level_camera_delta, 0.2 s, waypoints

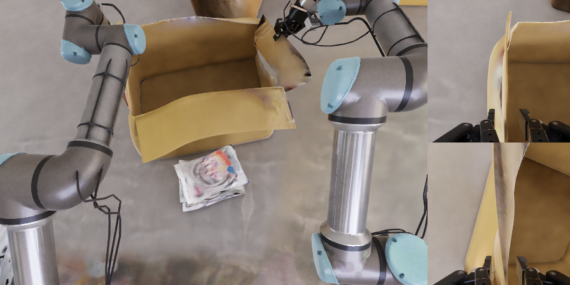R 171 827 908, -46 88 10, -84 -39 -37, 36. L -440 727 795, -8 94 33, 98 2 18, 35. Camera 1162, -10 87 48, 99 11 0

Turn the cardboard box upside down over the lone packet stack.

R499504499500500500464 L498501500500500500465
